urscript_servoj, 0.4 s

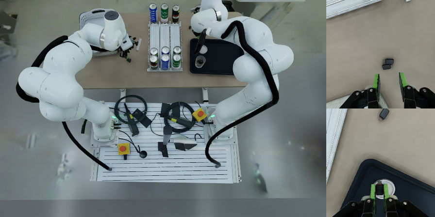R joints 13 3 3 -122 -1 125 -5, 523 -252 94, -1 0 -100, 40 -92 0, 14. L joints -20 -15 -3 -144 -2 129 80, 402 236 81, -1 -2 -100, -98 21 0, 40. Camera -242 6 1151, 24 0 -97, -1 -100 0
servoj([0.2320, 0.0536, 0.0532, -2.1245, -0.0219, 2.1763, -0.0811]) # right
rq_move(214) # right
servoj([-0.3539, -0.2686, -0.0442, -2.5111, -0.0384, 2.2433, 1.3993]) # left
rq_move(135) # left

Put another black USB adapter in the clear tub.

servoj([0.2499, -0.1395, 0.0697, -2.3096, -0.0030, 2.1702, -0.0571]) # right
rq_move(255) # right
servoj([-0.3482, -0.2550, -0.0313, -2.5363, -0.0104, 2.2848, 1.4560]) # left
rq_move(137) # left
